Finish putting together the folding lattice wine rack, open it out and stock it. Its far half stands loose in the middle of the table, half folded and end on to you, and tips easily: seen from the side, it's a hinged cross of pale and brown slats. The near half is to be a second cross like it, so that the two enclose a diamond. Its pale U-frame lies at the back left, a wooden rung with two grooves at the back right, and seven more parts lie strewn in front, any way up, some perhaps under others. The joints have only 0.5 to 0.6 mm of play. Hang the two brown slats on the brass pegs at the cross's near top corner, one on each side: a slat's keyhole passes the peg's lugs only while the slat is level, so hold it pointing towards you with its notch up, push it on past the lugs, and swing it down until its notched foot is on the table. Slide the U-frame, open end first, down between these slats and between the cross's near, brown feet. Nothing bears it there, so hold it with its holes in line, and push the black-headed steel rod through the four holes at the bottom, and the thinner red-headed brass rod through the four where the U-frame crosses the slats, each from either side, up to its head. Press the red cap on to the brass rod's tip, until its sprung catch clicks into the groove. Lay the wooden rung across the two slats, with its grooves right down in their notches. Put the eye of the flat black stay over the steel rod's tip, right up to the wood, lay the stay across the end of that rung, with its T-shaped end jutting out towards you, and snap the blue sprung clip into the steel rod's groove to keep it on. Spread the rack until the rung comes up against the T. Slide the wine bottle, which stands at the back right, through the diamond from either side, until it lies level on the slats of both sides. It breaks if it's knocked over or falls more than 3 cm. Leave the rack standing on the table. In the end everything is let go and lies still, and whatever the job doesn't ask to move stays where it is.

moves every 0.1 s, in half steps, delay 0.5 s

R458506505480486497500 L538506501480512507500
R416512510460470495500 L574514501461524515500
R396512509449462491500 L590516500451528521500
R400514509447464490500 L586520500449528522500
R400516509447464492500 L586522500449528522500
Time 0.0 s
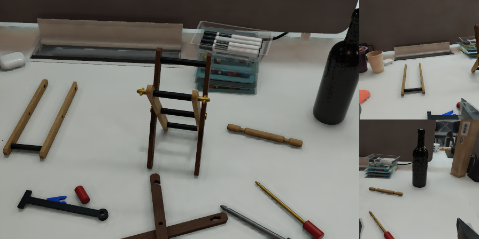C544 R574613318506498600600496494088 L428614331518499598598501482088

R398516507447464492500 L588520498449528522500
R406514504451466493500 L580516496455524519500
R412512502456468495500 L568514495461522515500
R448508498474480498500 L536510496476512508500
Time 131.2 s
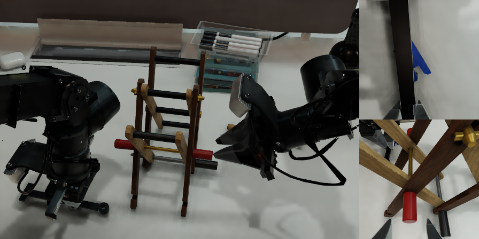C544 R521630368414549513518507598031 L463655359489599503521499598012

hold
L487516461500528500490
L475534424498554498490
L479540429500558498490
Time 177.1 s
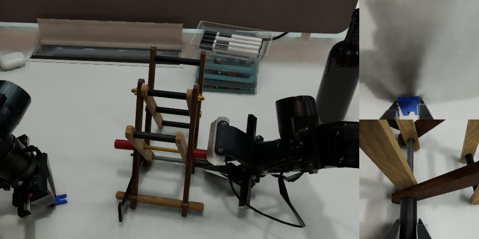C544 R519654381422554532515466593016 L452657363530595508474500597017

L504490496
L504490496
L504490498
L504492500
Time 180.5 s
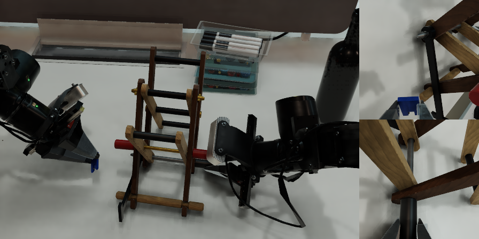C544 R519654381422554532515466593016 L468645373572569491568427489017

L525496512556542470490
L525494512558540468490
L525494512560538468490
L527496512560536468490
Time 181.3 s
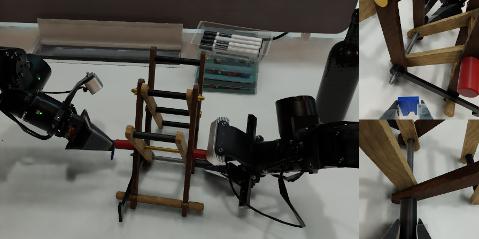C544 R519654381422554532515466593016 L475645380585551487518447417017

L526506502527512484490
L526510498513506489490
L516508499504502494490
L508498499
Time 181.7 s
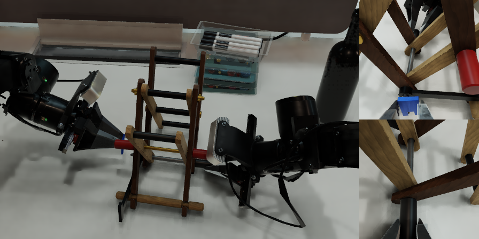C544 R519654381422554532515466593016 L480645384591539485491483402017

L504494500
L502494500
L502494500
L502494500
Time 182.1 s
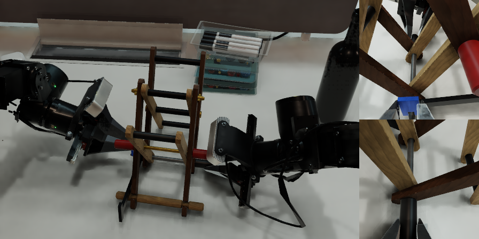C544 R519654381422554532515466593016 L484648385592535484484499401017

L502496500
hold
hold
hold
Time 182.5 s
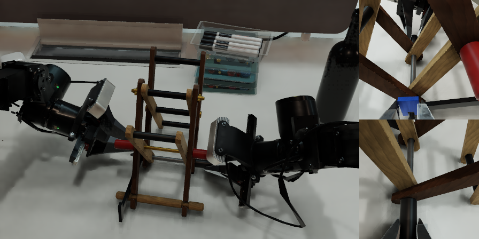C544 R519654381422554532515466593016 L484648385592535484483499401017

hold
L500504500
L500508500
L500510502
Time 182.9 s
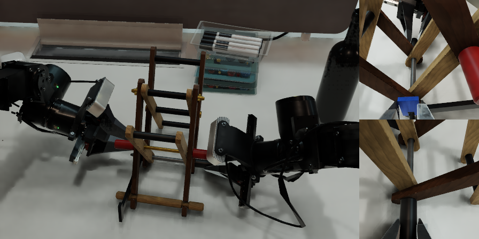C544 R519654381422554532515466593016 L485647385593533484483499401017

L500512500
L500516500
L502514500
L500512500
L498508498
L498506498
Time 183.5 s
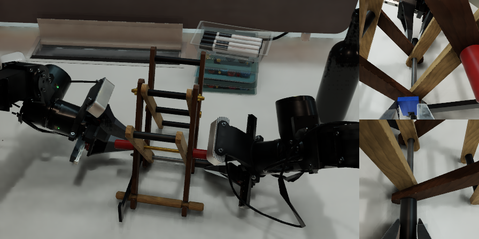C544 R519654381422554532515466593016 L485647385593533484483500401017

L498506498
L498504498
L498504498
L498506498
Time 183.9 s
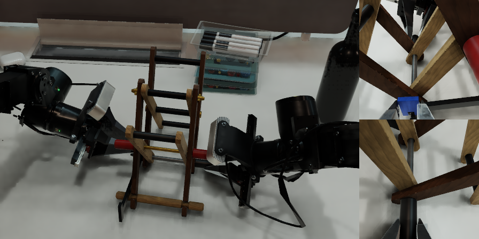C544 R519654381422554532515466593016 L485649385593533484483500401017

L500504500
L500508500
L500510500
L500512500500500502490
L500516500
L498518500500500506490
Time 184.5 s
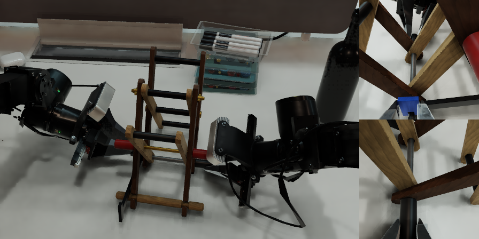C544 R519654381422554532515466593016 L485650385593533484483499401017

L496522500501500508490
L496522500501500508490
L496520500501498508490
L498514500501498508490
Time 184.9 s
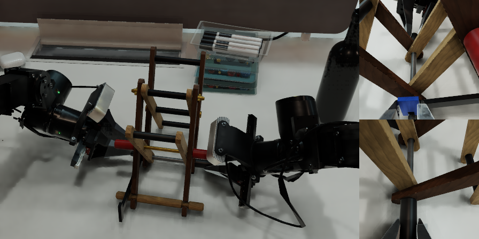C544 R519654381422554532515466593016 L485650385593533484483499401017

L496514502503500508490
L496506502503500508490
L500496502502500504490
hold
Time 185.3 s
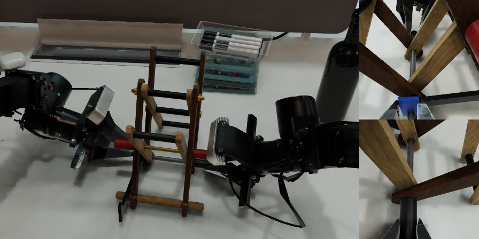C544 R519654381422554532515466593016 L485652385593532484483499401017

hold
hold
hold
R500500500500500500515 L498498502500500502514
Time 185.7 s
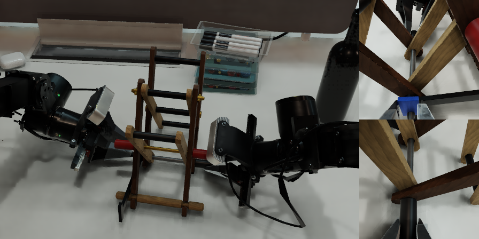C544 R519654381422554532515466593016 L485652385593532484483499401017

R500500498500500500515 L498500502502500502512
R500500498500500500512 L500498500500500500509
hold
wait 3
R522480493 L474480506498496502500
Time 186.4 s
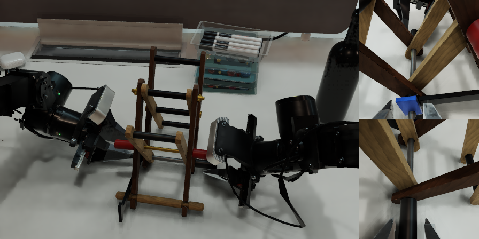C544 R519654381422554532515466593029 L485652385593534484483499401028

R545462483 L449462510498494506500
R570446497499522508510 L456422525492472531491
R587442512495544514510 L474394534488452555491
R595440534495562520519 L503374544490432553489
R595438548495570520514 L513382541487420541493
R600438551496574522520 L515398539488406525492
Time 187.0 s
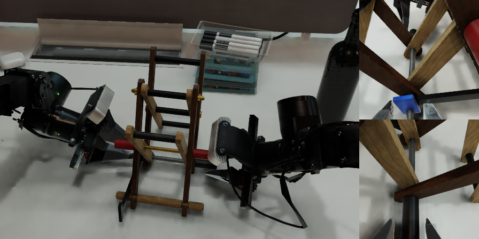C544 R521653380422554532515467593029 L483651385593534484484497401028

R604438551496576524514 L518398535495398512495
R604438549496578524519 L544402521510400495490
R604438549496578524513 L571410505521404485493
R605438547496578524516 L585450480527424480500
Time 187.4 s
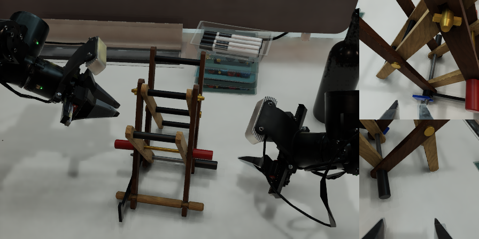C544 R538642382430548553544470585049 L478629390580559509516493401015

R609438547496578524510 L586478462531440480500
R607438545496576522505 L558506470525462486500
R605442539496574522500 L529518486521474491500
R577472547495554516500 L502506506514484493500
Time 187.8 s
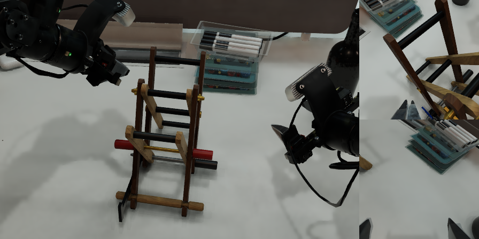C544 R557630391457543579581481555074 L485611392558565550568496427000

R554504556495536512500 L497488512510488493500
R526526534494516506500 L497482510508494495500
R515520509494508502500 L497486510506494498500
R508502503 L497488508506494498500
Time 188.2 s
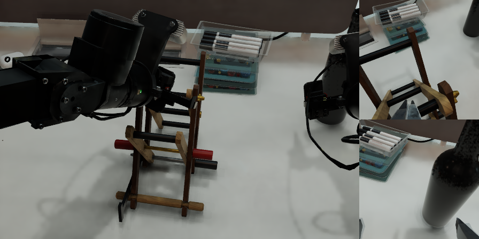C544 R576618399492541591599493511086 L502611382544553572585499448000

R506498504 L497488508506494498500
R506500504 L498490506
R506502504 L500496502
R504502502
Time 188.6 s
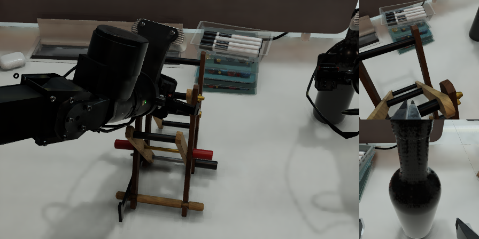C544 R584617406507542590600500492086 L502613383542550575587499452000

R502502502
hold
hold
hold
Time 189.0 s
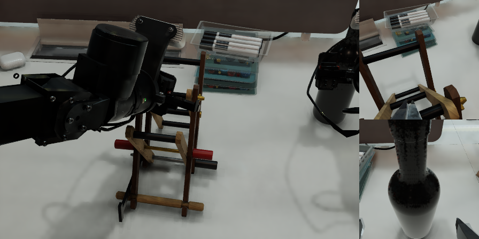C544 R584617406507543590600500492086 L502611384541548577589500453000

hold
R503508516 L500508500
R504514532502500498500 L500518500
R504520536 L500524500498500500500
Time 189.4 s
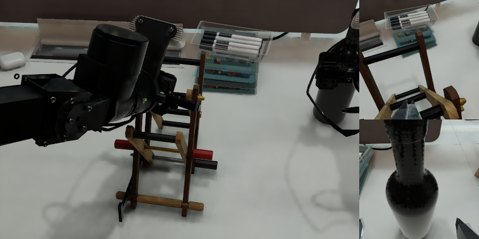C544 R585617406508543590600500491086 L502611384541548578589500454000

R504516536 L500526502
R504508536 L500532502
R504508534 L500538502
R504514532 L500544500494502504500
R504516530 L498552496492502507500
R503510518 L496562494490502507500
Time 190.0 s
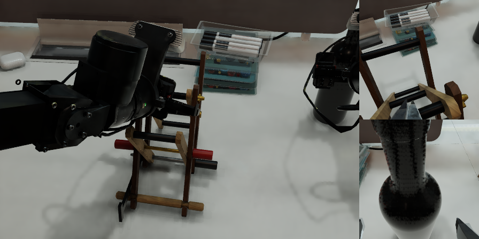C544 R585620411509543590600500491086 L502613383541548578589500454000

R502504506 L495570492489502509500
L495566490487502511500
L495550492487502509500
R502498500500500500460 L498526494492502507500
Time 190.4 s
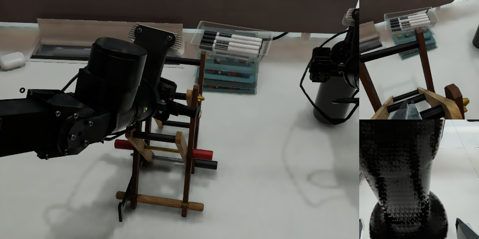C544 R586623419509542590600500491086 L502614384542544580589499454000

R502498500500500500460 L498516498496502504500
R500498500500500500460 L498516498
R500498500500500500460 L500516498
R500500500500500500460 L500514498
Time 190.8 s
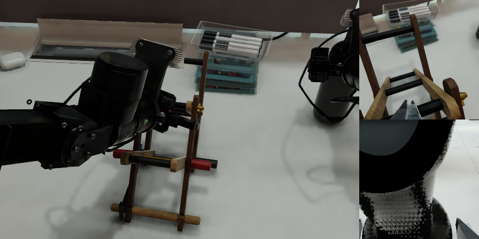C544 R586624420509542590600500491086 L502621384541547579589499454000

R500500500500500500460 L500514498
R500488498 L500490498
R500476496 L500466498498500500500
R499462482 L491444483
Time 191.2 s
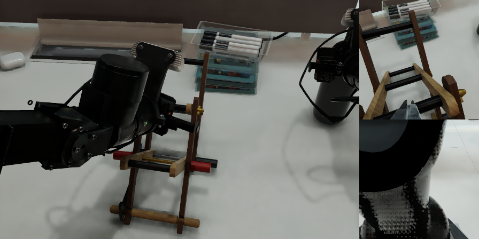C544 R586624420509542590600500490068 L502621384540548578589499454000

R498446470 L484420467
R499448480 L468412468508504493500
R500452498510500499490 L452426473506506496500
R500458504512500499490 L457452483504506498500
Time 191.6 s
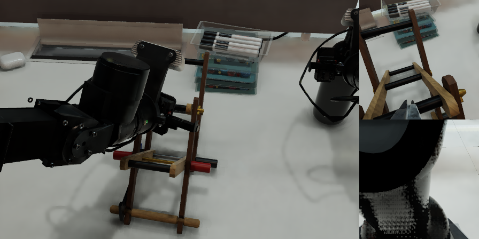C544 R586624420509543590600500490068 L502622384540550577589500454000

R500460504512500499490 L448466498504508500500
R500458506512500497490 L438472506506514498500
R500458506514500497490 L441474510506516498500
R500462506512500499490 L439470512506516498500
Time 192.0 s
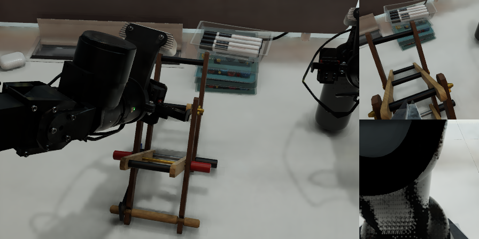C544 R586622416509548587600500490068 L499612379541550576588499453000

R498472506510498499490 L442470508506516498500
R498488502 L448474506506516500500
R500496502 L468476504506510500500
L476478504506510500500
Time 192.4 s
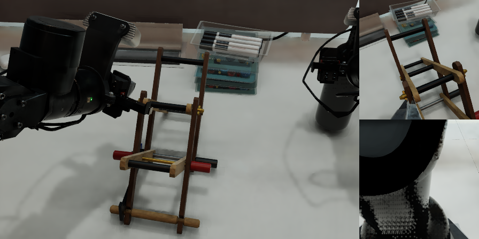C544 R586622416509547588600500490068 L486607378546551573585499448000

L478474504508510497500
L472470506508508497500
L478472506508508497500
L486474505508508497500
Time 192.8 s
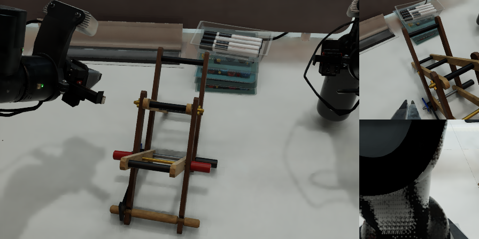C544 R586618416509543590600500490068 L475605380551551570581498442000

L488474503508506497500
L488474505508504497500
L488476505508504499500
L488474505508504499500
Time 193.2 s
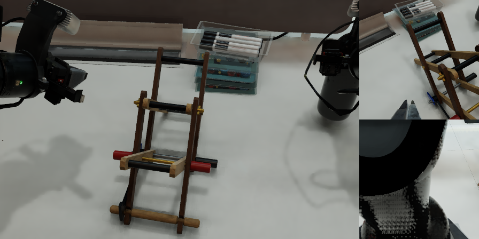C544 R586617416509543590600500490068 L469605380554551567579498438000

L492476503508504497500
L498478502508504497500
L502478502508502497500
L504478502508502499500
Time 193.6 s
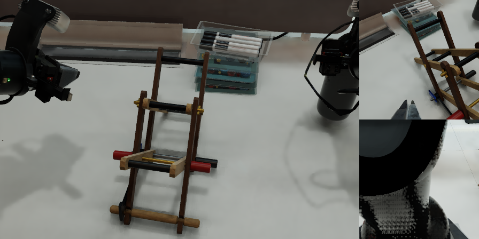C544 R586617417509543590600500491068 L466604381557551565576497436000

L502478504508502499500
L502478504508502497500
L502482502506502498500
L502486502
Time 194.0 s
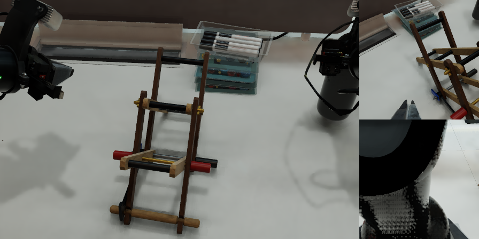C544 R586617417509543590600500491068 L464604381557551564576498435000

L500492502
L500494502
hold
hold
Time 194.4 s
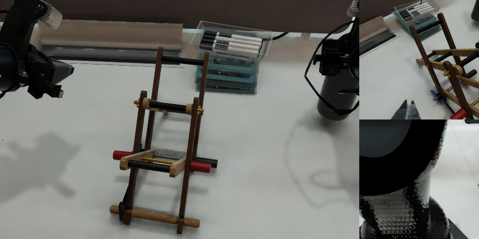C544 R586617417509543590600500491068 L464603381558550564575498434000

hold
hold
R491504491499504520490
R485506481501508540490
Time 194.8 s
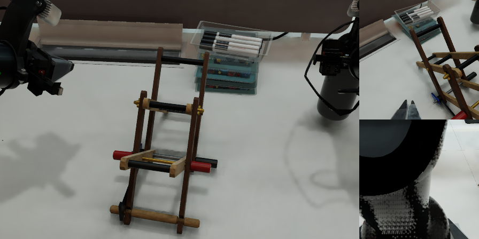C544 R586617417509543590600500491068 L464601381559548565575499434000

R478512469500510552490
R476512468500512556490
R475514464498512558490
R473516462498510558490
R471522456496510558490
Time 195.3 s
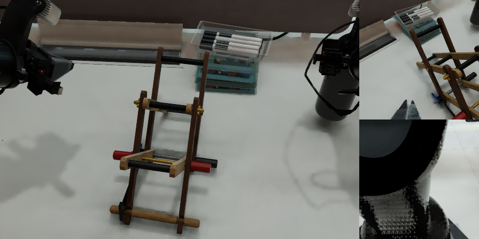C544 R586618416507543590599506489068 L464601381559548565575499433000

R471526454496510558490
R469532452496510558490
R467534452498508558490
R466534450498508558490
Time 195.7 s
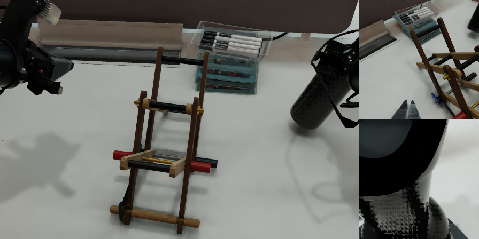C544 R581620409500545589591537481068 L464601381559548565575499433000

R464534448498508558490
R464534448498510558490
R462536446498510558490
R460536447498508558490
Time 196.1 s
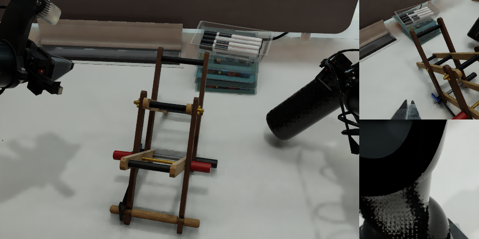C544 R577625401492545589574562475068 L464601381559548565575499433000

R462534444498508560490
R464528444498508558490
R464524446500508556490
R456514467501504542490
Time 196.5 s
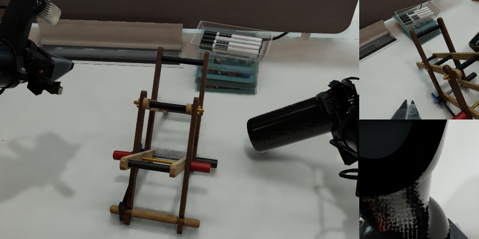C544 R571631391484542590547583470068 L464601381559548565575499433000

R445506486500502528490
R444504498499500514490
R450514501496502506490
R476520500494504504490
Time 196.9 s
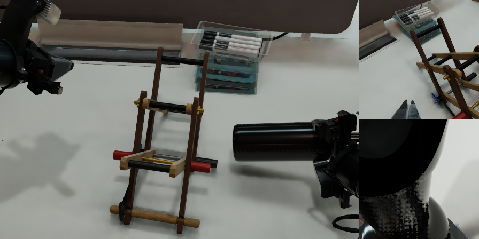C544 R564639379477535591510594466068 L464601381559548565575499433000

R494518498494504502490
R504514500
R504514500
R500514498
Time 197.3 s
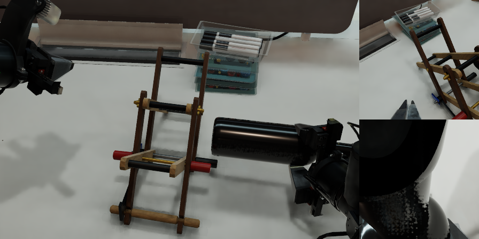C544 R554637376473529592496595469068 L464601381559548565575499433000

R500514498
R500512498
R500508498
R500506498
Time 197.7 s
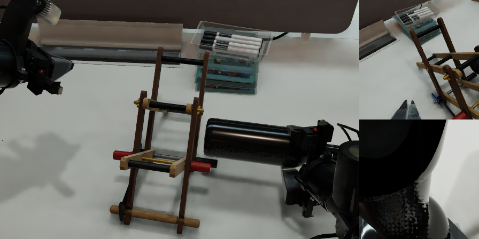C544 R552638376474530592496595468068 L464601381559548565575499433000

R500504498
R500504498
R500504498
hold
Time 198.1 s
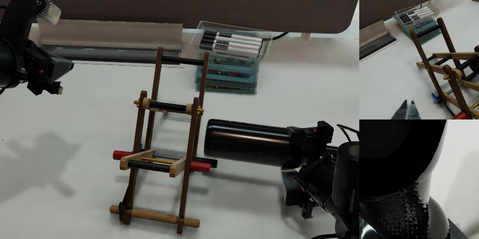C544 R552639376474530592495594467068 L464601381559548565575499433000

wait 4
R494500502
R488500503500498500490
R484500505
R484496507502496502490
R484494507
R484492507
R486490507
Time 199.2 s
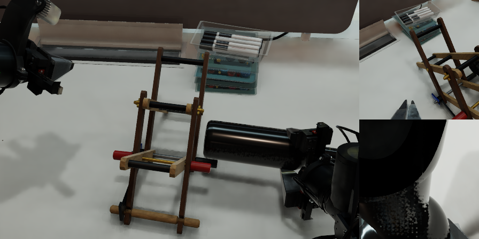C544 R551640376474531591495594466068 L464601381559548565575499433000

R488490507
R488492507
R488492507
R488490507
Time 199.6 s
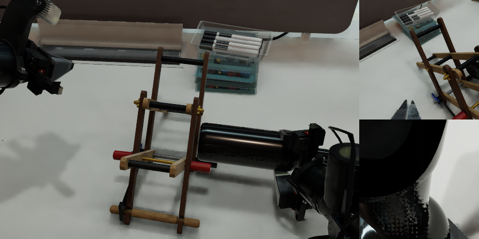C544 R549641376473532591495594465068 L464601381559548565575499433000

R488488507
R488490507
R486492507
R480492505
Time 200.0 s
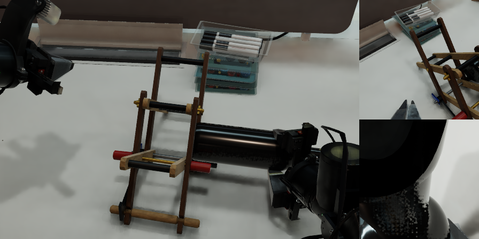C544 R546641377472532591495594465068 L464601381559548565575499433000

R482494505
R482494503
R484496505
R486496505
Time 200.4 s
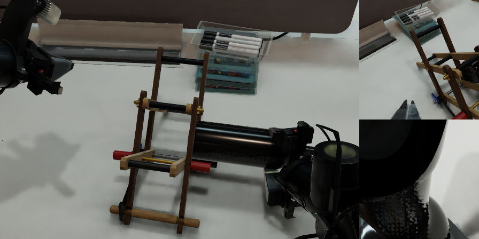C544 R544641378473532591495594466068 L464601381559548565575499433000

R484496503
R484496503
R484496505
R484496505
